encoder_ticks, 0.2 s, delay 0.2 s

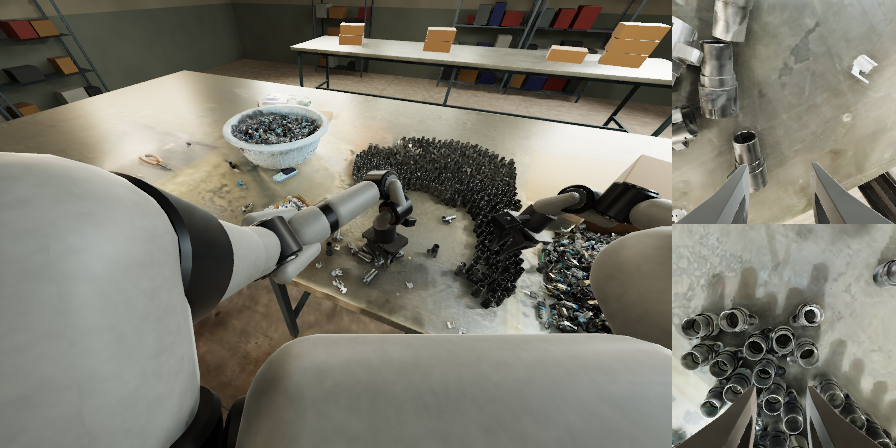R joints -5 81 -5 -105 4 -16 -80, 436 -359 131, -9 33 -94, 97 25 0, 27. L joints -37 -3 -48 -71 59 89 17, 443 -74 75, -13 -12 -99, -74 -65 17, 32. Torso joints 702. Base. Camera 61 61 610, 70 0 -71, 0 -100 0
1994,2974,1987,854,2095,1868,1136,27,1632,2010,1500,1237,2721,3064,2247,32,702,0,0,2048

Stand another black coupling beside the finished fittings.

1994,2974,1987,854,2095,1868,1136,28,1485,1888,1382,1560,2549,3010,1914,33,702,0,0,2048
